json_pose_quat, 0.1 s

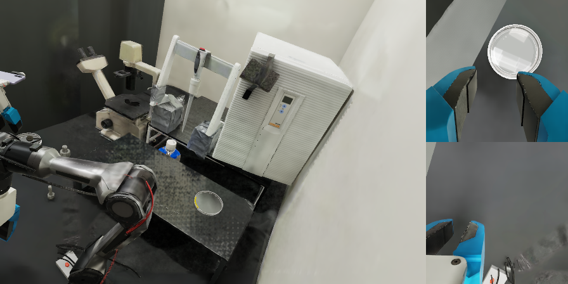R -63 -44 111, -7 22 -97, 98 20 -2, 26. L 250 382 97, 27 13 -95, 39 -92 -1, 45. Camera -242 -525 782, 82 19 -54, 38 -88 27
{"right": {"position": [-0.063, -0.044, 0.111], "rotation": [0.095, -0.628, -0.770, -0.063], "gripper": 0.026}, "left": {"position": [0.250, 0.382, 0.097], "rotation": [0.035, -0.969, -0.194, -0.148], "gripper": 0.045}}

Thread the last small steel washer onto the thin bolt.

{"right": {"position": [-0.069, -0.037, 0.110], "rotation": [0.084, -0.629, -0.771, -0.062], "gripper": 0.027}, "left": {"position": [0.250, 0.383, 0.097], "rotation": [0.036, -0.969, -0.194, -0.148], "gripper": 0.044}}
